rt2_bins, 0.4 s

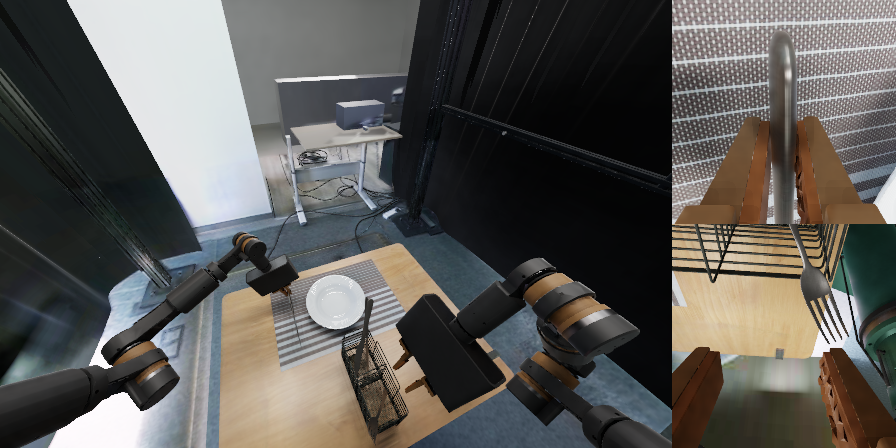R 276 -129 264, -15 44 -89, -92 -39 -4, 30. L 590 174 52, 3 -31 -95, 33 -90 30, 7. Base. Camera 145 -1 741, 77 0 -64, 0 -100 0

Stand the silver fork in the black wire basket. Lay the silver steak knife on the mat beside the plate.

0 117 135 118 131 116 139 109 127 129 117 127 128 128 255 128 128 128
